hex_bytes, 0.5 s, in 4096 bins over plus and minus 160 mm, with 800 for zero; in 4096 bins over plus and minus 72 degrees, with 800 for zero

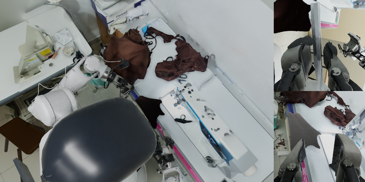R 118 987 136, -22 11 97, 84 -48 25, 40. L -30 1002 379, 84 42 -35, 35 -90 -24, 14. Camera 1167, 0 94 34, 100 0 0

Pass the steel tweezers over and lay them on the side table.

7E886887E805814B93AB9A054EE27999A80E8F1FFF
